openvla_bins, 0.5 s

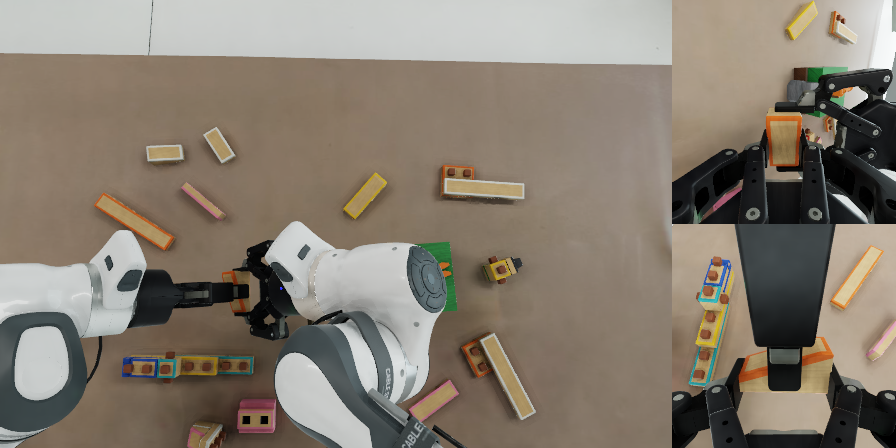R -150 107 681, -72 15 67, -7 -99 15, 64. L -156 106 671, 69 6 72, 72 -15 -68, 32. Camera 864, 2 -15 -99

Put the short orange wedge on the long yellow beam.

128 128 128 128 128 128 231 128 128 129 128 128 128 0
